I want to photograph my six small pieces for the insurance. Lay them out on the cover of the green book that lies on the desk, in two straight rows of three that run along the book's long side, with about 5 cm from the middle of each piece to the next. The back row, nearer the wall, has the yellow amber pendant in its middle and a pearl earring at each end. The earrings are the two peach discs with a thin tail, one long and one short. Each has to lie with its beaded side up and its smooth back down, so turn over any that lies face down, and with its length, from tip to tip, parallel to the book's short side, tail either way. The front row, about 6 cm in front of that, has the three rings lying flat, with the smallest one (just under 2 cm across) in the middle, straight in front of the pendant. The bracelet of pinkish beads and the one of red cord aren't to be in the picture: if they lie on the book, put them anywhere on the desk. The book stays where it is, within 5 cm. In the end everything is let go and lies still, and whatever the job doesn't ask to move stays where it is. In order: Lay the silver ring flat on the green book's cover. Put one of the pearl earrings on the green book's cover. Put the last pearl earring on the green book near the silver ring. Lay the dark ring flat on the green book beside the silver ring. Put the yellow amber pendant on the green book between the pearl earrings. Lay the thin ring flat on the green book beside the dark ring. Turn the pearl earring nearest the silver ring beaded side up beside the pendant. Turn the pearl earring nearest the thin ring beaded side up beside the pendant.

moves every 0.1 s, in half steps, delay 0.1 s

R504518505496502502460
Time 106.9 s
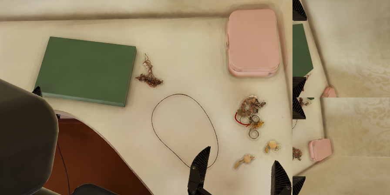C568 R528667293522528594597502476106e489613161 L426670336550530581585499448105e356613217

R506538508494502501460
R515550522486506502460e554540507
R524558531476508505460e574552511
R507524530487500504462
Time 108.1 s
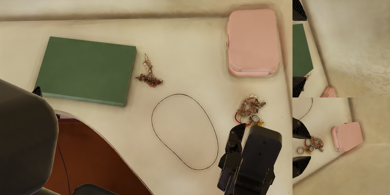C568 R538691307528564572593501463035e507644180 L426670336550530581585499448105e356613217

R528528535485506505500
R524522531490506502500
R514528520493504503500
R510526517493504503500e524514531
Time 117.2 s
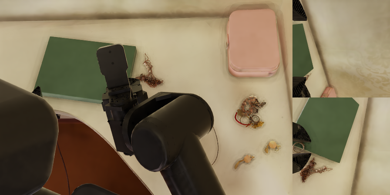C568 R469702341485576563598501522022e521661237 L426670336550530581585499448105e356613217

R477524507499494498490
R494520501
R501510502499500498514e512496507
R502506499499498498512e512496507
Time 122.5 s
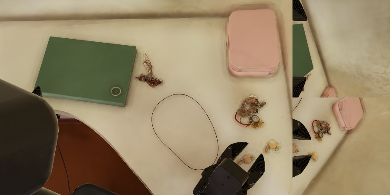C568 R539705300558549565574501433032e513642179 L426670336550530581585499448105e356613217

R500514500
R502512499500498500500
R500512500
R500512500
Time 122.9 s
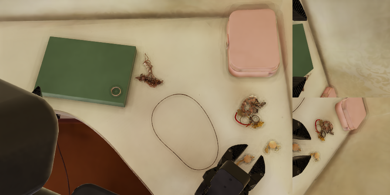C568 R539708299557550566575501434032e514642179 L426670336550530581585499448105e356613217

R500510500
R498510501
R498514501
R499510503
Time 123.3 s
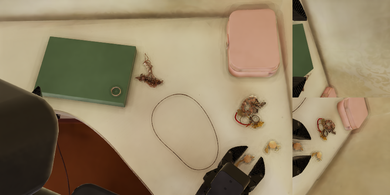C568 R539710299557550566575501434032e514642180 L426670336550530581585499448105e356613217

R499508503
R497508504
R498508501
R498504501
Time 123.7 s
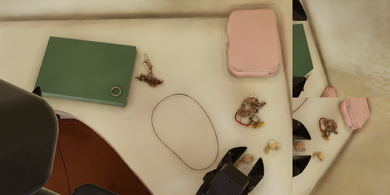C568 R539712299557550566575501434032e513643180 L426670336550530581585499448105e356613217

R499504503
R499504503
R498504501
R498506501
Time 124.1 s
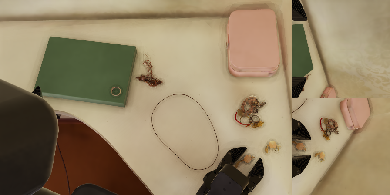C568 R539713299557550566575501434032e513644181 L426670336550530581585499448105e356613217

R498508501
R498508501
R496510500
R500500500500500500500
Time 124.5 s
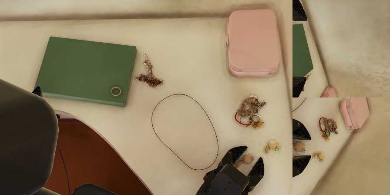C568 R540713300557549566575501434032e513644181 L426670336550530581585499448105e356613217

hold
hold
hold
R500502500500500500477
R500502500500500500477
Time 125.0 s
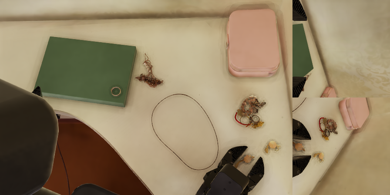C568 R540713300557549566575501434029e513644181 L426670336550530581585499448105e356613217

R500502500500500500482
R500502500500500500493
R500502500500500500494
R500502500500500500494
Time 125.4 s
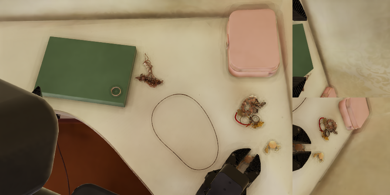C568 R540713300557548566575501434015e513644181 L426670336550530581585499448105e356613217

R500502500500500500494
R500482500
R500464500
R501470502
R500488500
hold
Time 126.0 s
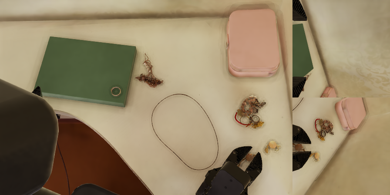C568 R540709300557549566575501434015e514643180 L426670336550530581585499448105e356613217

hold
R501496502
R501496502
hold
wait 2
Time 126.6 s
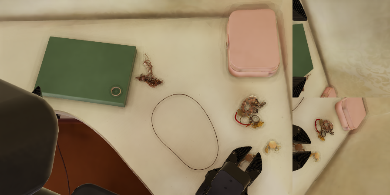C568 R540709300557549566575501434015e514643180 L426670336550530581585499448105e356613217

hold
R483494510500494500490
R466486523500488500490
R448484536500484500490
R441484544500482500490
R443488543500482500490
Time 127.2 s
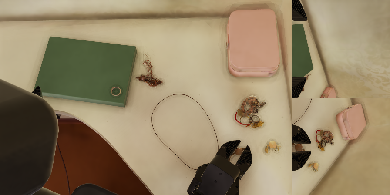C568 R532707304551549570581500441015e515643181 L426670336550530581585499448105e356613217

R445488542502480499490
R439490544502480499490
R437490545500480500490
R457490531501486502490
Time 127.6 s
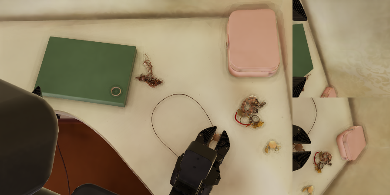C568 R520706312541550576588500452015e516646185 L426670336550530581585499448105e356613217

R458488533502486499490
R446492539502482499490
R437490545503480501490
R459494531500486500490
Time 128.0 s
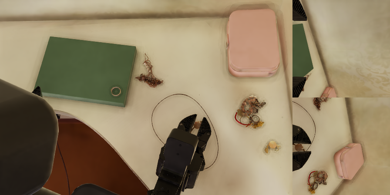C568 R510704319532549581593501463015e517649189 L426670336550530581585499448105e356613217

R457494531500486500490
R446492539500482500490
R437490545502480499490
R457492531502488499490
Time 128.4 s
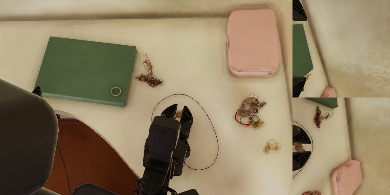C568 R500703326522550584597500474015e517652194 L426670336550530581585499448105e356613217

R457496530500488500490
R445496537500482500490
R439492544502480499490
R460494532502486499490
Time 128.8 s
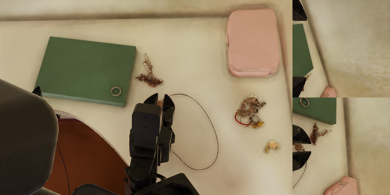C568 R490702332513550586599501485015e517656201 L426670336550530581585499448105e356613217

R457494531502486499490
R447496537499482498490
R437494544500480500490
R460494532502486499490
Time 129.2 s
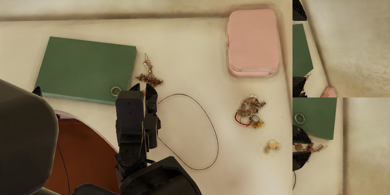C568 R480702339503550587600500497015e517658208 L426670336550530581585499448105e356613217

R459496531502486499490
R445498537500482500490
R437494545500480500490
R460494532502488499490e510506548
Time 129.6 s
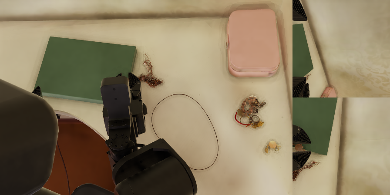C568 R470701346492550586600500509015e516661217 L426670336550530581585499448105e356613217

R459496531502488499490e513504551
R447500537499480498490
R437498544500478500490
R460496532502488499490
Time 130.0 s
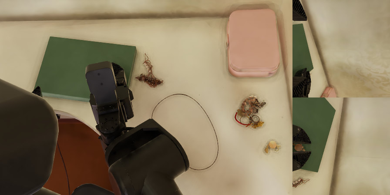C568 R458701354481550585598501522015e517662229 L426670336550530581585499448105e356613217

R458500529502488499490
R446504535500482500490e503496563
R439502544499480498490e503492576
R465498532503488496490
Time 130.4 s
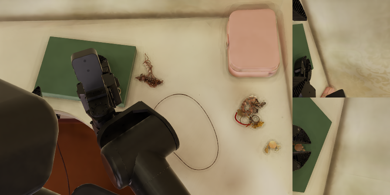C568 R450702359473550582595501531015e516662237 L426670336550530581585499448105e356613217

R467506524502488499490
R458522524500486500490
R475518523502492499490
R493516508e514492524
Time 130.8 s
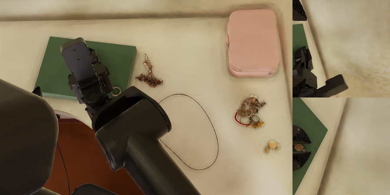C568 R442704364466550580592501539015e515661246 L426670336550530581585499448105e356613217

R501512502499500498516e517494516
R501504502501498497516
R498498501500498500513
R498500501500500500506
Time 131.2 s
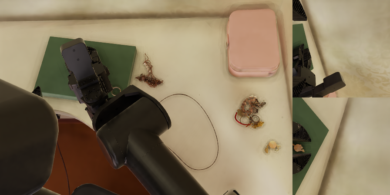C568 R442706365466550580592500539026e516660248 L426670336550530581585499448105e356613217

hold
hold
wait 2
R498488501
R500480500
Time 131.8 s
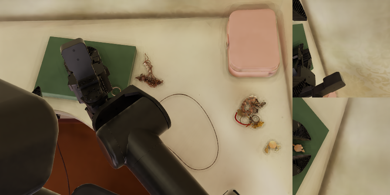C568 R442705364466550580592500539029e517660249 L426670336550530581585499448105e356613217

R500462500
R503454501e521492516
R502442504e521490521
R502438504
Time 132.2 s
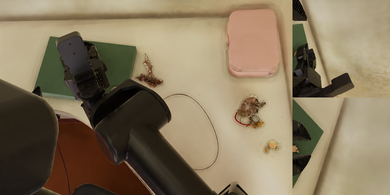C568 R442698364466550580592501539029e518659250 L426670336550530581585499448105e356613217

R498460501
R501484502
hold
hold
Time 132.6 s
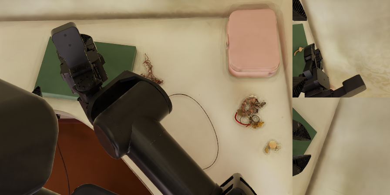C568 R442692365466550580592500539029e519658251 L426670336550530581585499448105e356613217

hold
R508498503500504500500e499500498
R533490513503516505500e495506485
R571482524505534511500e489512468
R613482524506552513500e483516450
R655490513504566513500e479516437
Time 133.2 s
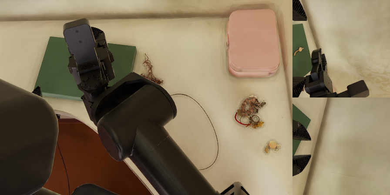C568 R453689369479546586598503522029e518660247 L426670336550530581585499448105e356613217

R692504488502576513500e475516423
R722520454499584512500e473512415
R738536413494590510500e472506409
R738548371490592507500e472502409
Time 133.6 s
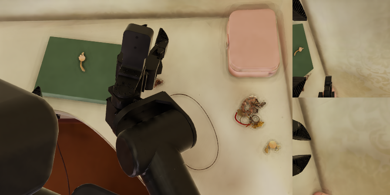C568 R495689364527545585593511465029e513662232 L426670336550530581585499448105e356613217

R723550336487592504500e472496409
R694550312485584501500e473490415
R658540312487574500500e476486423
R620530325486562498500e481486436
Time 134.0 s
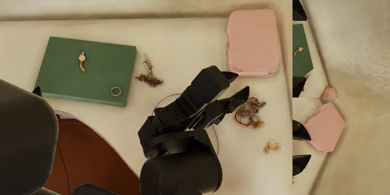C568 R539698331571551548553507415029e508661216 L426670336550530581585499448105e356613217

R582518361488546497500e487488453
R545510414493528499500e491492471
R518504467497510499500e497496488
R504500494
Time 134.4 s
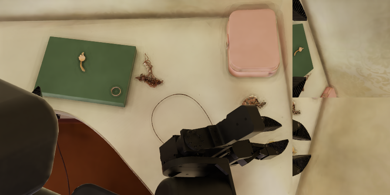C568 R554701307582553523527500404029e506659207 L426670336550530581585499448105e356613217

hold
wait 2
R499506498
R496512497
R496514497
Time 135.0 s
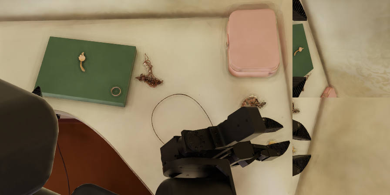C568 R554702307582552522526500404029e506659207 L426670336550530581585499448105e356613217

R497514499
R497514499
R497512499
R497514499
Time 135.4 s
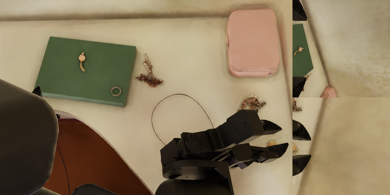C568 R554704306582553522526500404029e505659207 L426670336550530581585499448105e356613217

R497516499e512500501
R497512499e514500502
R499510503
R499514503
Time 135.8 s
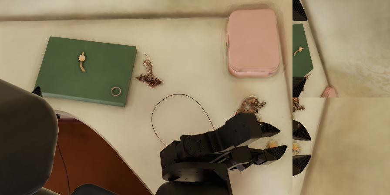C568 R554707306582553522526500403029e506659207 L426670336550530581585499448105e356613217

R499512503
R497510504
R497512504
R498512501
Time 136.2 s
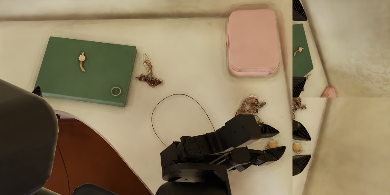C568 R554709306582553522526500404029e506659207 L426670336550530581585499448105e356613217

R499512503
R499512503e512502506
R499512503e513500505
R501512502
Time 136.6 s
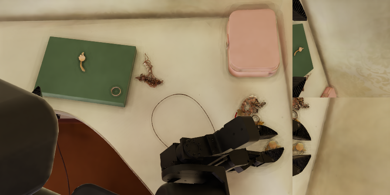C568 R553711306582553522526500403029e507659208 L426670336550530581585499448105e356613217

R499510503
R499508503
R499504503
R499506503
